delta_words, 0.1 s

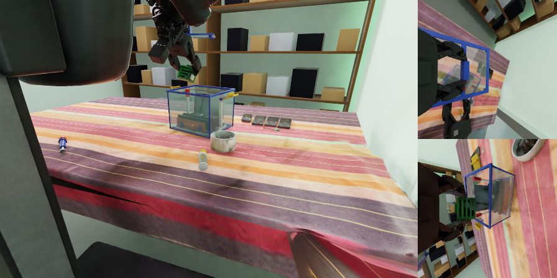R -83 79 896, 14 72 68, -91 -18 37, 64. L -86 -78 1043, 70 72 -4, -6 0 -100, 56. Camera 321, 0 38 93, 100 0 0

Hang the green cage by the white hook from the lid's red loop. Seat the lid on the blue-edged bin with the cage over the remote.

R right 25 up 31 away 51 tipaway 12 ccw 5 tipright 7 close 11 L right 0 tipaway 0 close 41
